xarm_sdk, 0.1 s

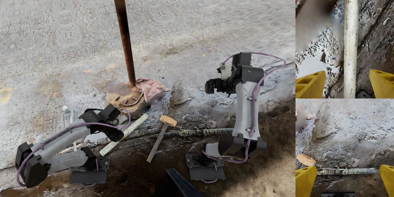R 266 -359 297, 44 -1 -90, -1 -100 1, 94. L 141 168 106, 18 -20 -96, -71 -70 1, 64. Camera -190 -3 916, 56 -1 -83, -3 -100 -1
right.set_servo_cartesian([265.8, -359.1, 297.2, 179.3, -26.3, 0.0])
right.set_gripper_position(850)
left.set_servo_cartesian([140.6, 168.1, 106.0, 179.7, -15.6, -45.5])
left.set_gripper_position(574)

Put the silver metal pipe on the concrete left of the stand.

left.set_servo_cartesian([140.5, 162.2, 101.2, 179.9, -16.2, -45.8])
left.set_gripper_position(562)
